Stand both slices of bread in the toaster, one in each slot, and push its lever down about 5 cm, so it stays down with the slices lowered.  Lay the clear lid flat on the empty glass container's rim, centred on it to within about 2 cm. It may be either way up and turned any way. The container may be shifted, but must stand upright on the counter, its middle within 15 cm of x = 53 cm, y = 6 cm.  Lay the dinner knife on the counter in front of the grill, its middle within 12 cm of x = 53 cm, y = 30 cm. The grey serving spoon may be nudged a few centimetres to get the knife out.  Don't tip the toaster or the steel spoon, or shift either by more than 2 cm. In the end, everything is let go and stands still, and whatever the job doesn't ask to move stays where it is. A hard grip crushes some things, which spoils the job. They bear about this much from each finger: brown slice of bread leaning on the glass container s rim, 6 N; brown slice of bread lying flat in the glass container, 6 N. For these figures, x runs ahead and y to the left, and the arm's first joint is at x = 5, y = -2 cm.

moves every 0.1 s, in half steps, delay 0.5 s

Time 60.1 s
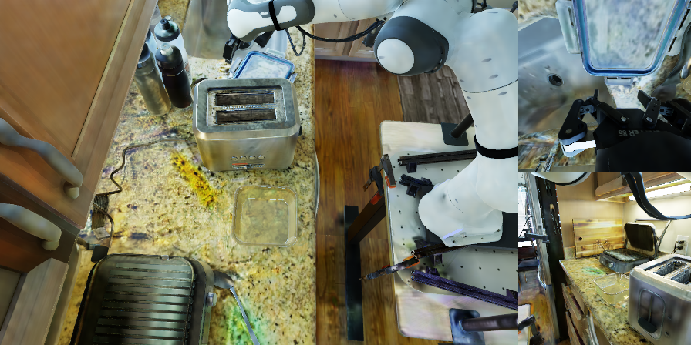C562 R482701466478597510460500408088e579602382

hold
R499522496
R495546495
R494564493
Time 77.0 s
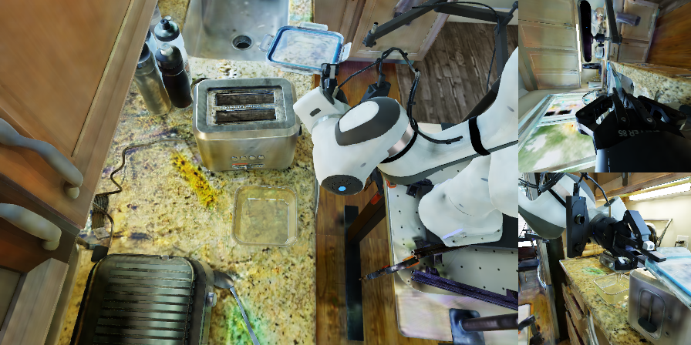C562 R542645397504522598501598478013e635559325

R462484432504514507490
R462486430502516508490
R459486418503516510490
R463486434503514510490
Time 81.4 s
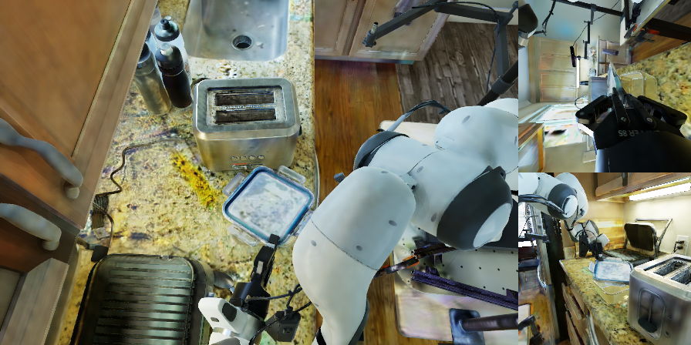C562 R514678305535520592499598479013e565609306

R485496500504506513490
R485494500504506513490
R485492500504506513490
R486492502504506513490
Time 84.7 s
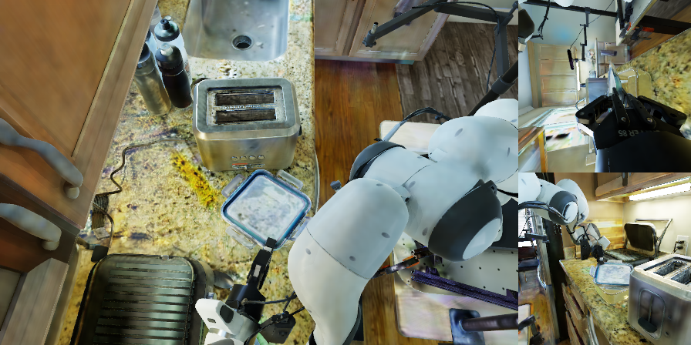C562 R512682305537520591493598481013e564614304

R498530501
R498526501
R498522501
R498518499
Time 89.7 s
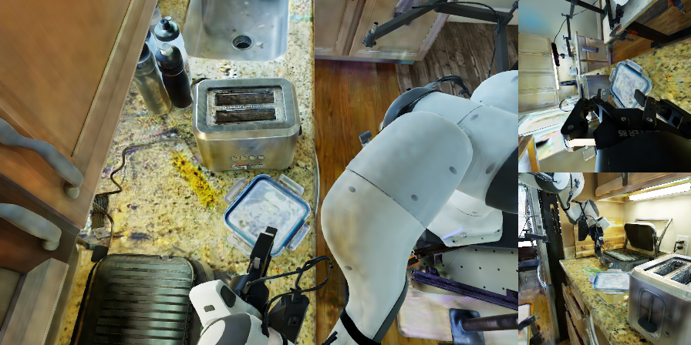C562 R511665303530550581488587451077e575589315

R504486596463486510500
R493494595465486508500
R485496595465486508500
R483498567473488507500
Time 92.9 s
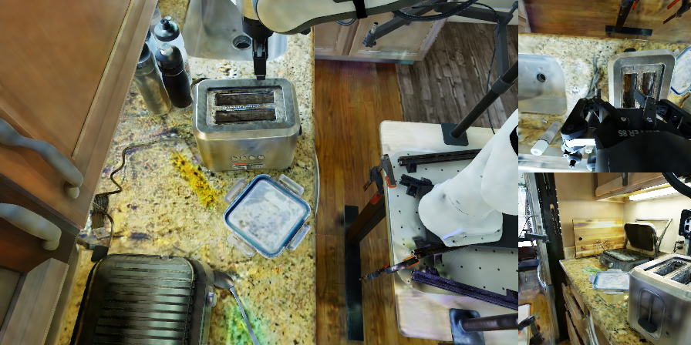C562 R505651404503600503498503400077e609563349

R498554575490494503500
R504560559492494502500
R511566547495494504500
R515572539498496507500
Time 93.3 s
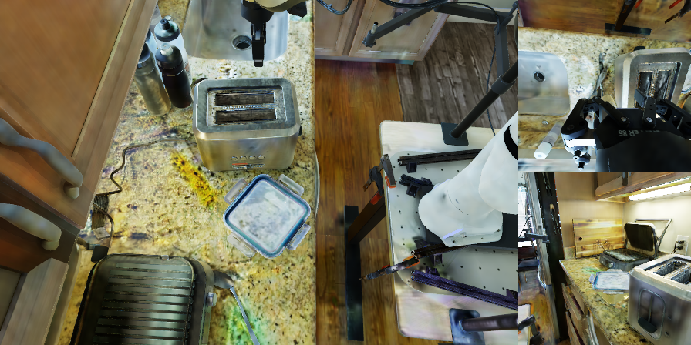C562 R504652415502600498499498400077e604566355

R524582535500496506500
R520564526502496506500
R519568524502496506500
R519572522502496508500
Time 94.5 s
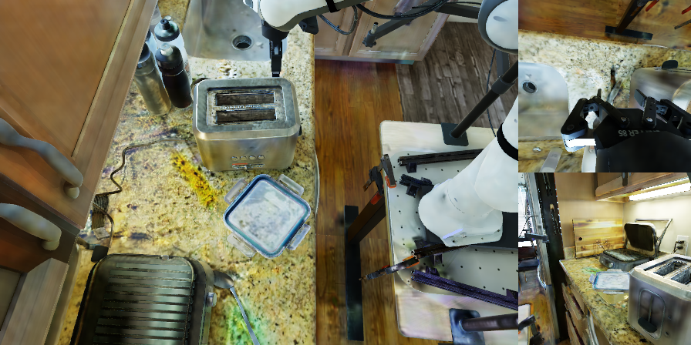C562 R516680429503600492500492400077e601570363

R486534518502498506500
R486532518502498506500
R486530518502496506500
R486528518502496506500
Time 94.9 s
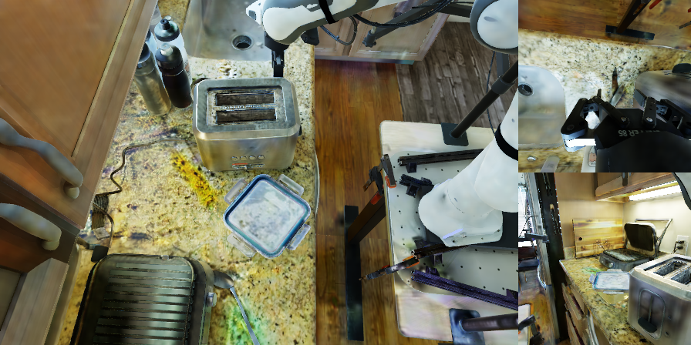C562 R517688429503600492500492400077e599572365

R486528518502496506500
R486526518502498506500
R486520518502498506500
R486514518502498506500
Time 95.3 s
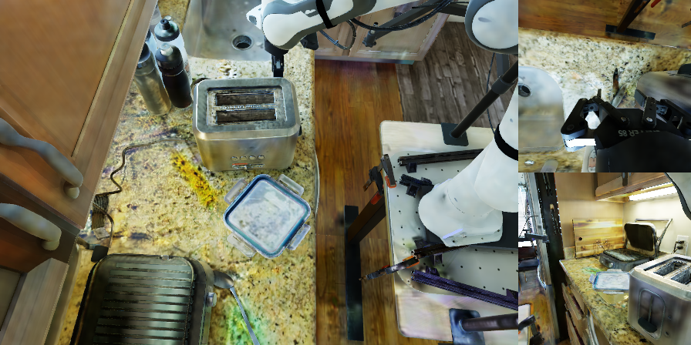C562 R517691429503600492500492400077e598573366

R486510518502498508500
R486508518502498508500
R486508518502498508500
R490508515
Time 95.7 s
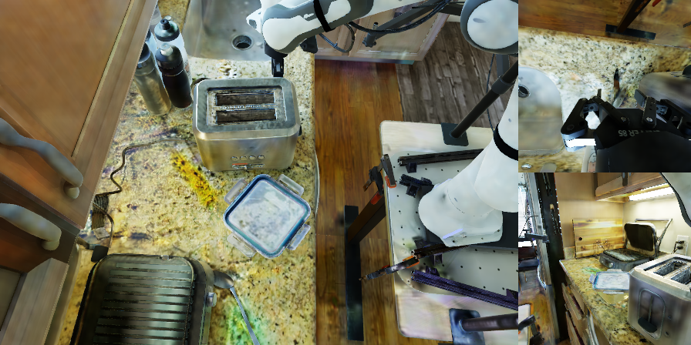C562 R517694429503600492500492400077e597574367

R493506510
R495504505
R494500502
R496498501
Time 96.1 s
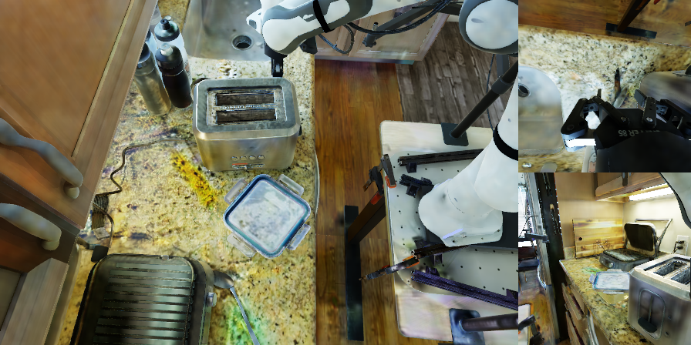C562 R517695429502600492501492400077e597574367

R496498501
R496498501
hold
hold
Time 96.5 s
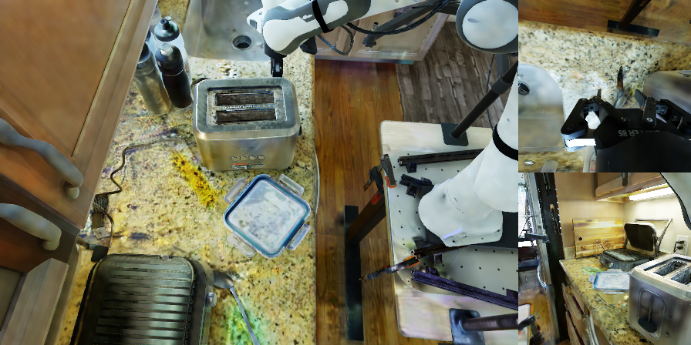C562 R516696431500600493501493400077e597574368

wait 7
R507514488501500498460
R514530477504498499460
R521546469504498499460
R526552466506500500468
R525542472506500500478
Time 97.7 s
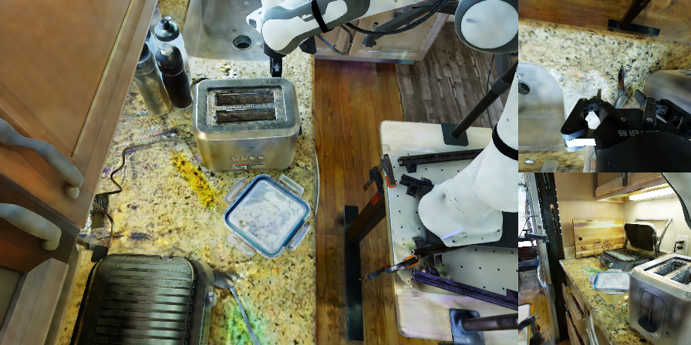C562 R515696431500600493502493400077e596575368

R522538481506500500489
R518532489506502500500
R514528492506502500500
R513526494506502498500
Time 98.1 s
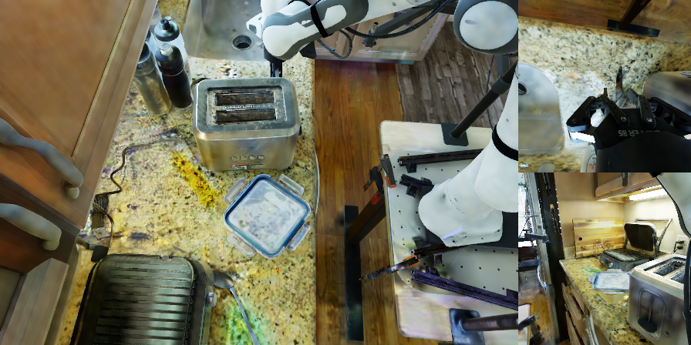C562 R516699429500600493502493400048e596575368

R510524497506502498500
R508524498506502498500
R508520500506502500500
R508520500506502500500
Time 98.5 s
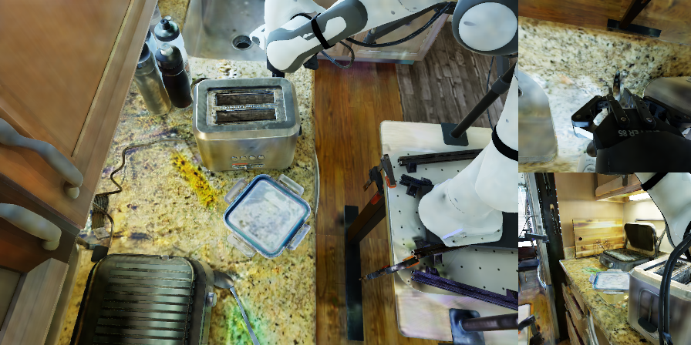C562 R518705426500600494503494400032e595575367

R511520501506502498500
R510514499506502498500
R510510499506502498500
R509508502506502498500
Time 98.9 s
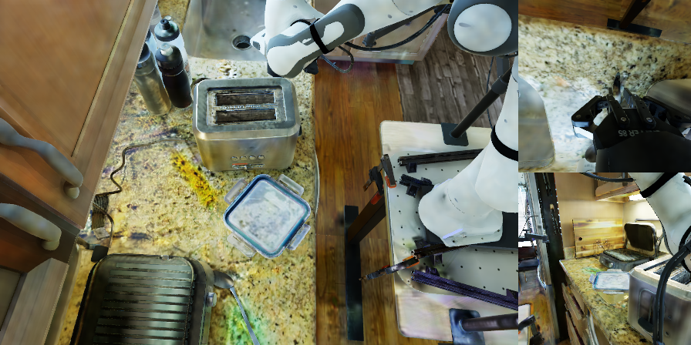C562 R518709425500600494503494400032e594576368

R509508502506502498500
R509508502506502498500
R509508502506502498500
R509508502506502498500
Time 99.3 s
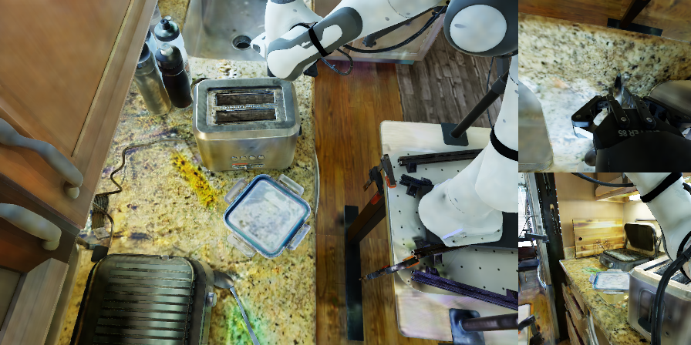C562 R518710425500600494503494400032e594577369

R510508499
R510506499
R510506499
R510506499
R510506499502500499479
R510506499502500499479
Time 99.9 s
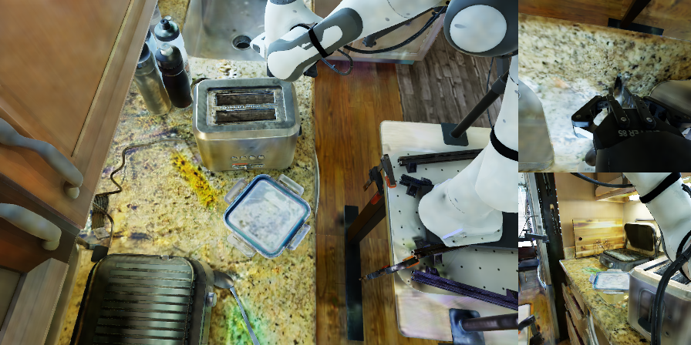C562 R518711426500600495502495400032e594577369

R512506497502500499483
R510508493502500499490
R510506493501500498491
R510506493499500498491
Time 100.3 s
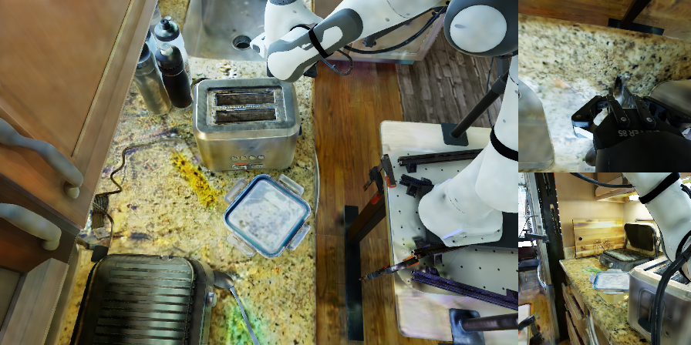C562 R518710426500600495502495400028e594577369

R510506493
R510506493
R510506493
R510506493
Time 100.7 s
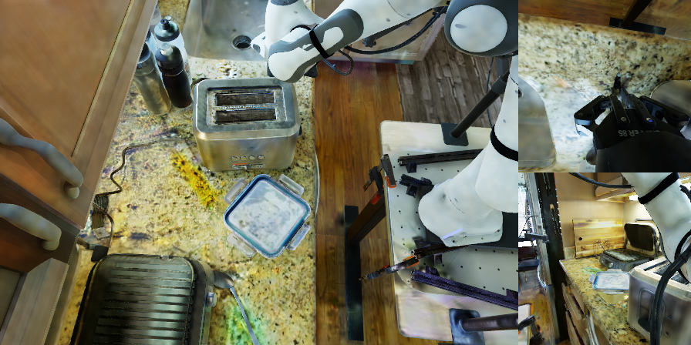C562 R518710426500600496502496400020e594577369

R510506493
R510506493
R510496493
R510486493
R510486493
R510486493
R510486493
R510486493
R509486493
R507486496
R504486499
R500488500
R498492501
hold
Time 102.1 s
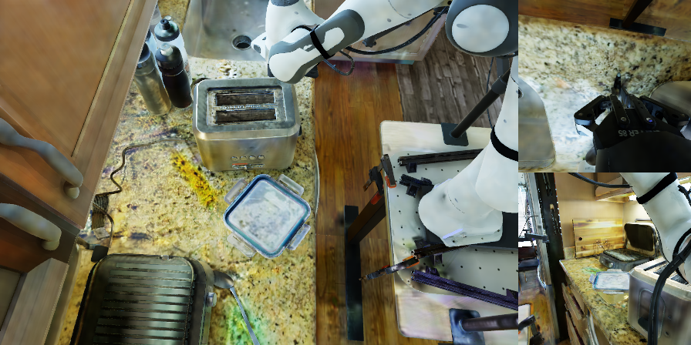C562 R519710426500600497503497400020e594576368

hold
hold
R498504501
R498504501
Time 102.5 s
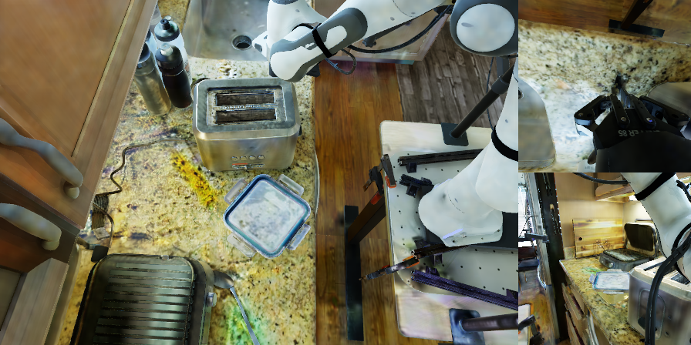C562 R520709425501600496502496400019e595575367

R498504501
R499504502
R499504502
R499504502
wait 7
R510502514
R522502525
R533502537
R541500543
R544500546
R545498543
R544496540
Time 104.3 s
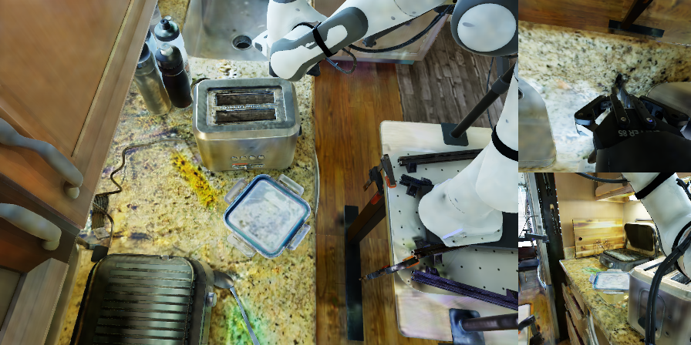C562 R520709426501600496502496400019e595575368

R541492536
R535472528
R527452522
R517430510
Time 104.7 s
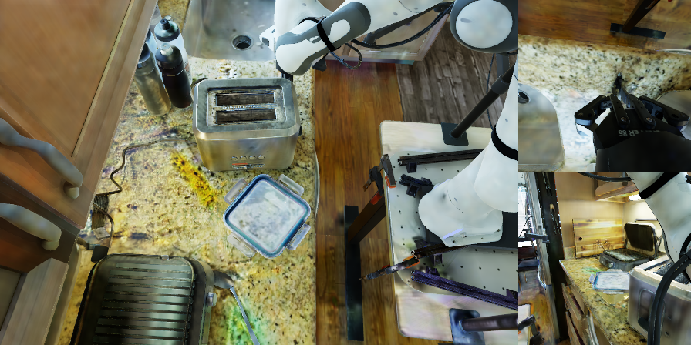C562 R526709432501600497501497400019e596575369

R508412500
R503424495
R502446493
R504468493
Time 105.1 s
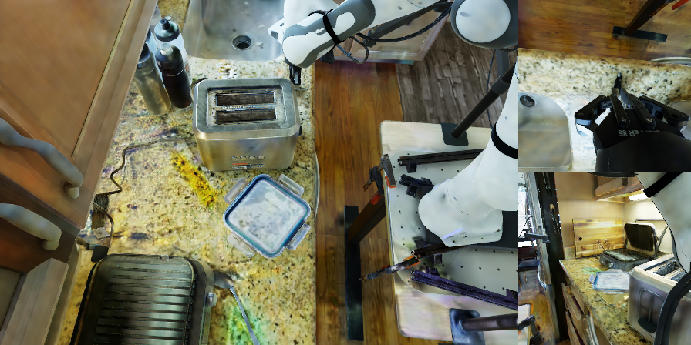C562 R532709439502600497501497400019e599575370

R504484493
R504488493
R504488493
R502488493
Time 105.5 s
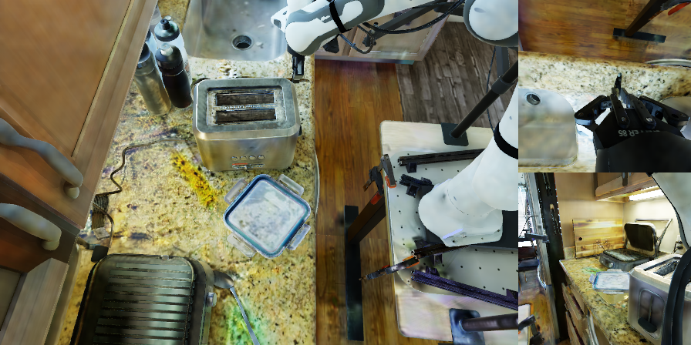C562 R533700440501600497501497400019e601573369

R502488493
R503492495
R501496496
R500500494
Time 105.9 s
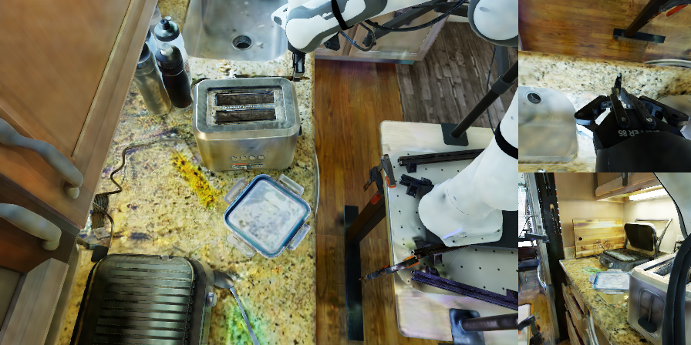C562 R533699440501600497502497400019e602572368

R500502494
R499502496
hold
hold
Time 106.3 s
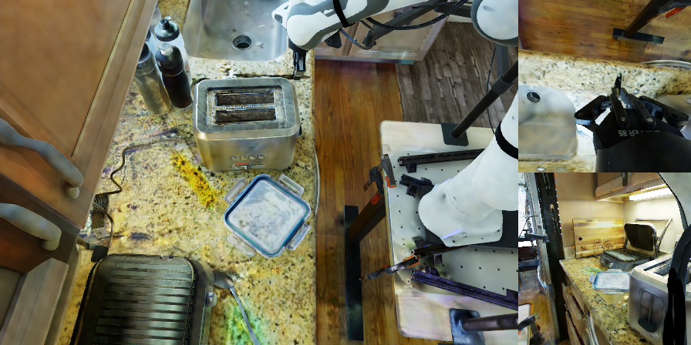C562 R533697440501600496502496400019e603571367

hold
hold
R493472504
R487444506
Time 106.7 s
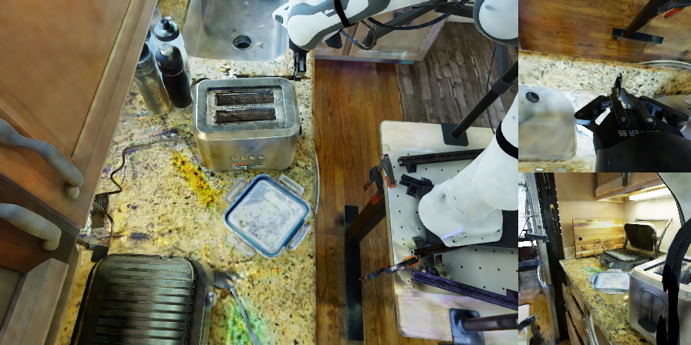C562 R533697439501600496503496400019e603571367

R479402508
R471368508
R456356498500504500490
R442356487501508498490
R423374463501512498490
R409390449501516496490
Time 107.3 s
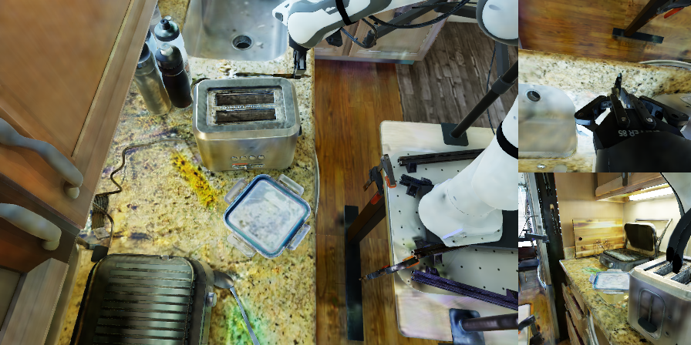C562 R533692439500600496503496400019e605570365

R400402439501518496490
R397406437501518496490
R416424438503520495490
R437440437503520495490
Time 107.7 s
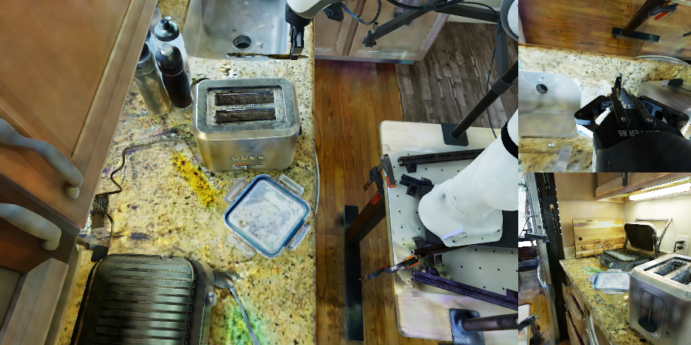C562 R527673438499600496502496400019e608567361

R458458445503518495490
R479474439502518493490
R493484431502518493490
R503490420505520495490
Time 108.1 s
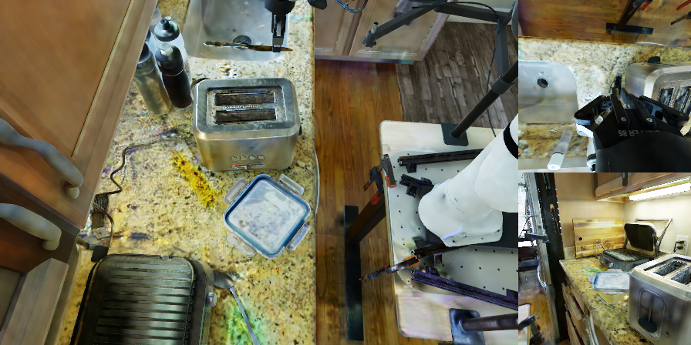C562 R512655425498600496495495400019e607565357

R510496439505516495490
R515498434505516496490
R518500431505518496490
R519502420505520496490
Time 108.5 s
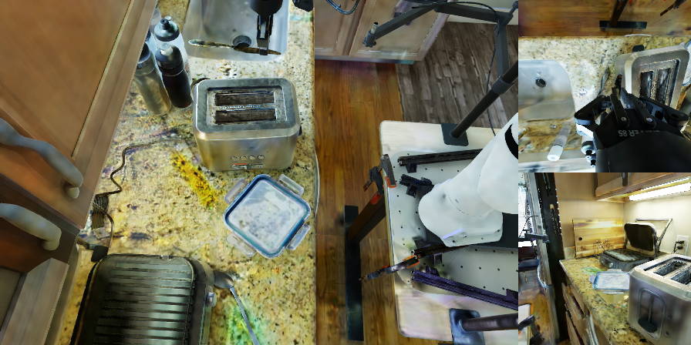C562 R506650415498600495488495401019e607564353

R513502436506516498490
R512502432506516500490
R510504431506518500490
R509506421507522502490
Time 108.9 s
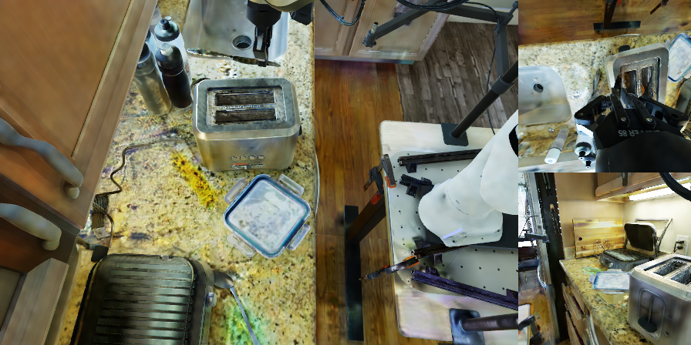C562 R507649403500600495481495402019e611562349

R503506437507518502490
R504506432505520503490
R504508431505522503490
R503510420505524503490
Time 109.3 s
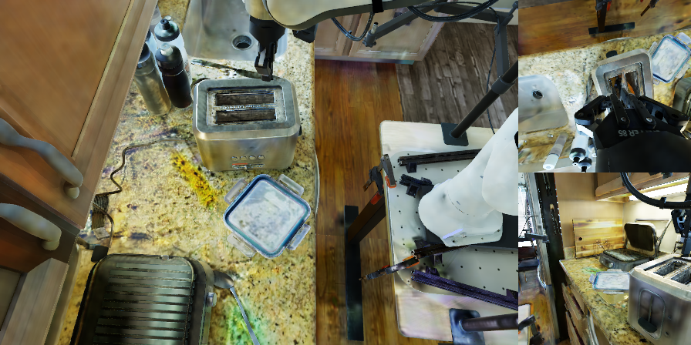C562 R509648392501600495476495403019e615561344

R499510436505520505490
R500510432505522505490
R501510427504524505490
R502512416504526505490
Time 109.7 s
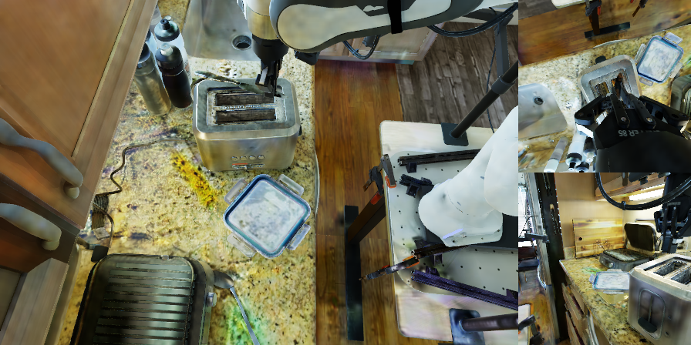C562 R511649379502600496467497406019e620559339

R498508434504522505490
R499510430504522505490
R499510428503522503490
R498514418503524503490
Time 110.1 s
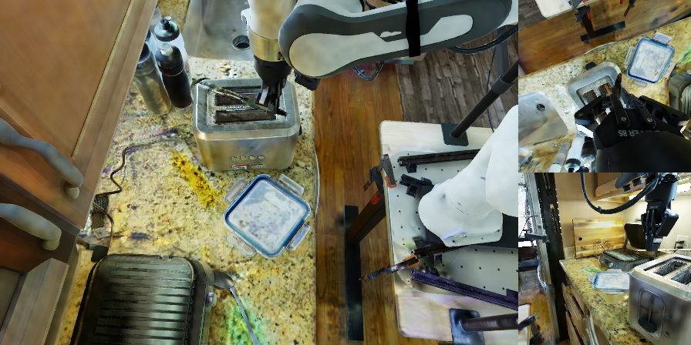C562 R512650369502600497460498408019e623559336

R496512433501520504490
R495514431502518506490
R495516429502518506490
R494520419502520506490
